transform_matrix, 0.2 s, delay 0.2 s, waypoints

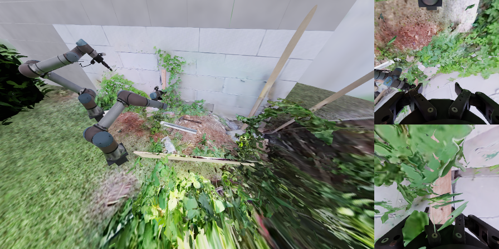R 858 135 208, 81 51 -30, -53 85 0, 63. L 379 428 540, 47 -2 -88, 2 100 -1, 88. Camera 137 -1172 998, 47 52 -71, 74 -67 0
right matrix: -0.256 -0.533 0.807 0.858 -0.159 0.846 0.508 0.135 -0.953 0.002 -0.301 0.208; gripper: 0.063
left matrix: -0.883 0.022 0.468 0.379 0.014 1.000 -0.021 0.428 -0.468 -0.013 -0.883 0.540; gripper: 0.088

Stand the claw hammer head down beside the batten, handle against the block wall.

right matrix: -0.259 -0.533 0.806 0.827 -0.162 0.846 0.508 0.110 -0.952 0.001 -0.305 0.219; gripper: 0.087
